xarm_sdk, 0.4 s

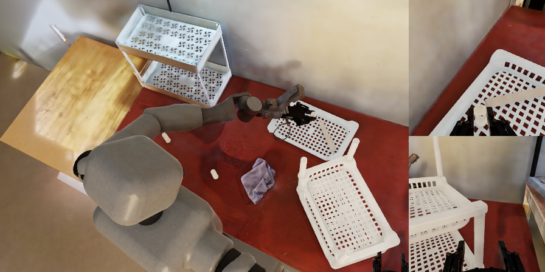R 282 -518 125, 91 40 -9, 41 -91 0, 52. L 617 -106 54, 54 -67 -50, -78 -63 0, 19. Camera 0 -347 1240, 25 41 -88, 57 -80 -20
right.set_servo_cartesian([281.8, -518.5, 125.3, 180.0, -84.8, 23.9])
right.set_gripper_position(624)
left.set_servo_cartesian([616.6, -105.8, 54.4, -179.6, -59.7, -51.6])
left.set_gripper_position(235)

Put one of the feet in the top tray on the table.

right.set_servo_cartesian([281.8, -518.6, 125.3, 180.0, -84.8, 23.9])
right.set_gripper_position(630)
left.set_servo_cartesian([616.2, -106.3, 47.5, -179.7, -59.8, -51.6])
left.set_gripper_position(184)
